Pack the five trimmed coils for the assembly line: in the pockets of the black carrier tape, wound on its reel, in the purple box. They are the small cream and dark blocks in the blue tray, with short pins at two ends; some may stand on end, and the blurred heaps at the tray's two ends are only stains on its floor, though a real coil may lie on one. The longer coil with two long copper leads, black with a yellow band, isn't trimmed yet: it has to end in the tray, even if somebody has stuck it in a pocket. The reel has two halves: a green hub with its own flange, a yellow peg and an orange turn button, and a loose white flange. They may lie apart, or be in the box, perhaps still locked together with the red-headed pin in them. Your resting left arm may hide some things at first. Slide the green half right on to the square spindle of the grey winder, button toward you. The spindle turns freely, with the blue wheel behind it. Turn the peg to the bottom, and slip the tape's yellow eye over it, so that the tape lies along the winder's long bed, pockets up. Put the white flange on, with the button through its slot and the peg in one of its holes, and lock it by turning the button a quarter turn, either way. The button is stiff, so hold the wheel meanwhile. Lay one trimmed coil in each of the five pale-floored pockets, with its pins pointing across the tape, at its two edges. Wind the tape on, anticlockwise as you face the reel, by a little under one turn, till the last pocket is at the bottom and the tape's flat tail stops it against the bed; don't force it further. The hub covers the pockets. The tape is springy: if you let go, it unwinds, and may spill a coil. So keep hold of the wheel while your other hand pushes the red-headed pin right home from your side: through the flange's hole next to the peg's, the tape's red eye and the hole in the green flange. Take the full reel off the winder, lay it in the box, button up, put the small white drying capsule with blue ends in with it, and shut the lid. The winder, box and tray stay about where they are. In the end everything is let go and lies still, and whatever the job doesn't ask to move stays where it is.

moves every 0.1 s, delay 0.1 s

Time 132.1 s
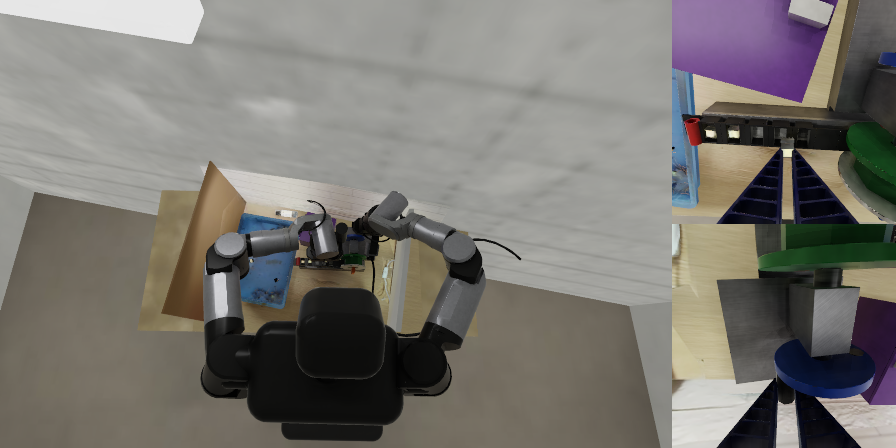C573 R522822338483599500402483505017e575719293 L490822313501600499600499500010e430735298

L507501499500503500491
L506501499
L506501499501503500491
L507502499501503500491
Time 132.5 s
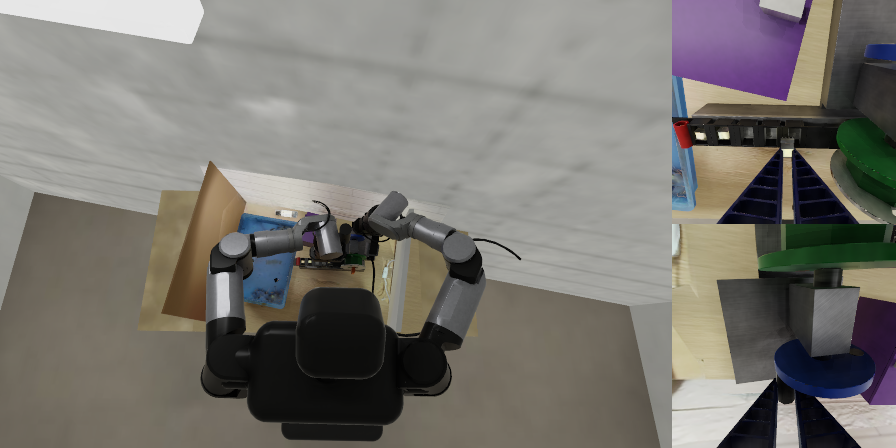C573 R522822338483599500402483505017e575719293 L492823312501600500600499497010e432736298

L506501499
L503500500
hold
hold
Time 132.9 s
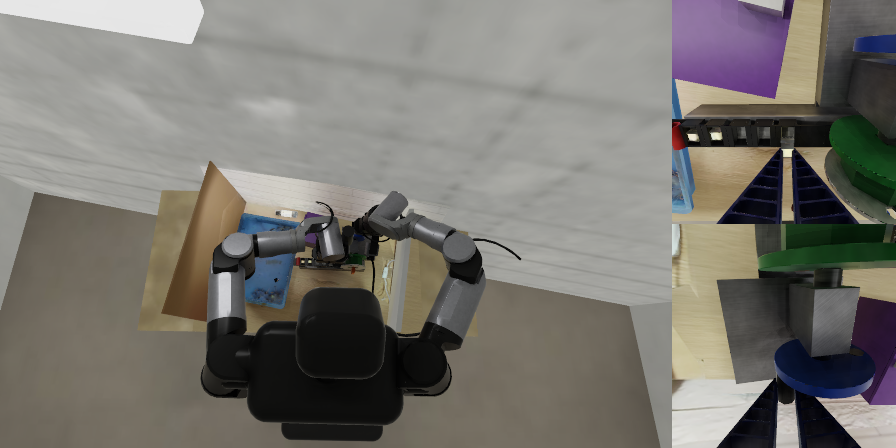C573 R522822338483599500402483505017e575719293 L494823312501600500600499495010e433736298

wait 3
L501504501
L500508501
L499510500
L499510499
L500506499499500501514
